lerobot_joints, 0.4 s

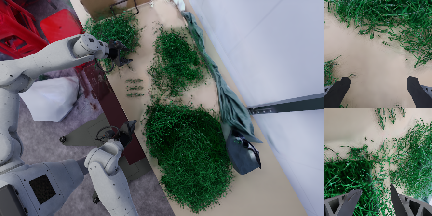R joints -5 -57 0 -118 -18 46 61, 438 51 204, 56 30 -77, 56 55 62, 36. L joints 24 -25 -18 -73 -77 46 -7, 594 402 141, 60 -12 -79, -19 -98 0, 64. Camera 565 -10 1029, 4 7 -100, 86 -51 0
{"right_j1.pos": -4.8, "right_j2.pos": -57.2, "right_j3.pos": 0.4, "right_j4.pos": -118.2, "right_j5.pos": -18.0, "right_j6.pos": 46.0, "right_j7.pos": 61.1, "right_grip.pos": 44, "left_j1.pos": 23.6, "left_j2.pos": -25.3, "left_j3.pos": -18.2, "left_j4.pos": -72.6, "left_j5.pos": -76.6, "left_j6.pos": 46.1, "left_j7.pos": -6.9, "left_grip.pos": 78}

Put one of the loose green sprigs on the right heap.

{"right_j1.pos": -5.5, "right_j2.pos": -45.5, "right_j3.pos": 3.9, "right_j4.pos": -124.9, "right_j5.pos": -15.9, "right_j6.pos": 45.6, "right_j7.pos": 60.1, "right_grip.pos": 45, "left_j1.pos": 25.1, "left_j2.pos": -26.6, "left_j3.pos": -18.2, "left_j4.pos": -73.5, "left_j5.pos": -77.7, "left_j6.pos": 45.0, "left_j7.pos": -4.5, "left_grip.pos": 79}
